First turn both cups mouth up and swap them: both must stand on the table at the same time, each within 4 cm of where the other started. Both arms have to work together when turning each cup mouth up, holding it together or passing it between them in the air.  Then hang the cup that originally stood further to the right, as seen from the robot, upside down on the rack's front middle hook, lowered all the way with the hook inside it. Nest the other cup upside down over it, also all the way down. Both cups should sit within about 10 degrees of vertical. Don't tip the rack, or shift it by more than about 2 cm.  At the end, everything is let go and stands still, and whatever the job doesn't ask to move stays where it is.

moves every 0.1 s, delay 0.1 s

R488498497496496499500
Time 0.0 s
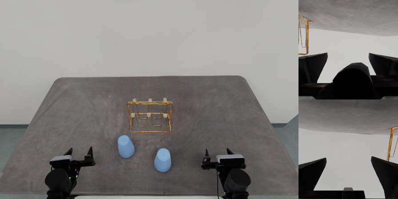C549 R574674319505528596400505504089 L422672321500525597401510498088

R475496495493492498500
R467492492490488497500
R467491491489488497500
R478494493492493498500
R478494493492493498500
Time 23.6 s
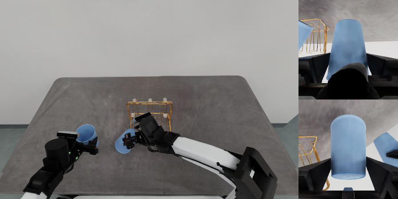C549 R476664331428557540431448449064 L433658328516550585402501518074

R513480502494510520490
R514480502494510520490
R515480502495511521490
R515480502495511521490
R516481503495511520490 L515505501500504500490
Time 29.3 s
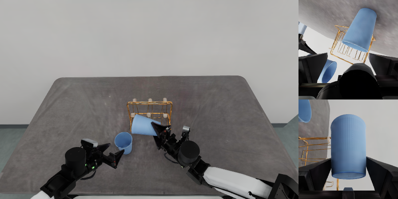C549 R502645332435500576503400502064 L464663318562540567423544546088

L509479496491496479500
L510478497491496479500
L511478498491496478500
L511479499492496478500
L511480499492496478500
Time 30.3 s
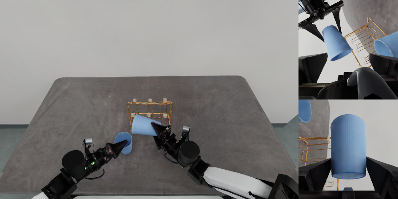C549 R502645332435500576503400502064 L475650316573517566463591518088

L510488505491495479500
L509489506491495479500
L509490506492495478500
L508492507493495480500
L507493508494496483500
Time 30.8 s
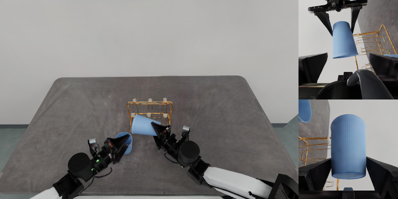C549 R502645332435500576503400502064 L480647318572505569491600502088

L514493517496497489500
L520495523499499494500
L517494519501499497500
L514492515502500498500
L513493515
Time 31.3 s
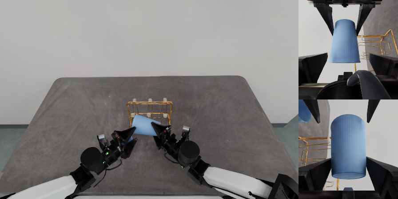C549 R502645332435500576503400502064 L487647326571502571500600498088

L513495514
L511496511
L509496509
L507497508
L506497507
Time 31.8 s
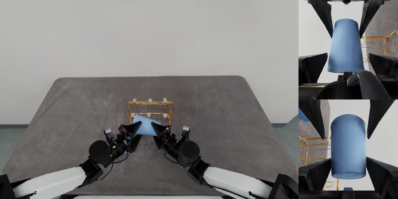C549 R502645332435500576503400502064 L492647331571502571500600498088

L506497506
L505496506
L505497506
L504497505
L502498503
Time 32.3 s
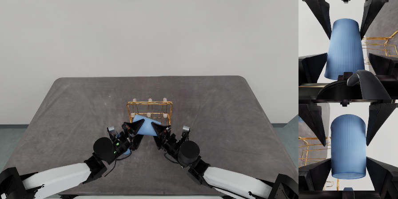C549 R502645332435500576503400502064 L495647334571502571499600498088

L501497502
L500497501
L500498501
L500498501
L500498501
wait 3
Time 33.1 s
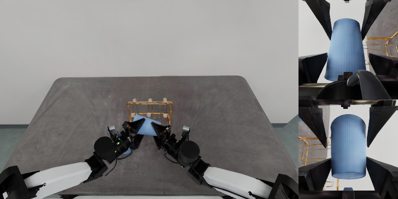C549 R502645332435500576503400502064 L495646334571501571500600498088

hold
L500500500500500499460
L500500500500500499460
L500501500500500500460
L500501499499500500460
L500501499499500500460
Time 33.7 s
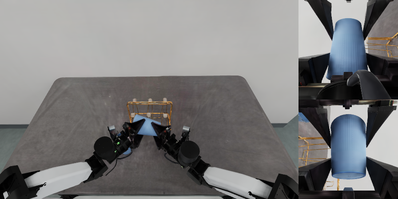C549 R502645332435501576502400503064 L495646334571500571501600499075

L500501500499500500460
hold
hold
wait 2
R500499500500499500525
R500499500500499500525
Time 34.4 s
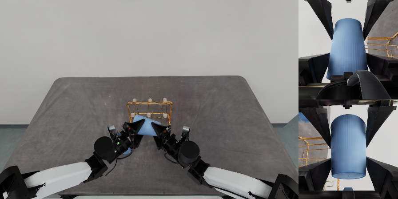C549 R502645332435500576502400503066 L495646334571501571501600498075

R499499499500499500521
R499502500500500499505 L500498500
R499502501 L500497500
R500502501 L500497500
L500498500
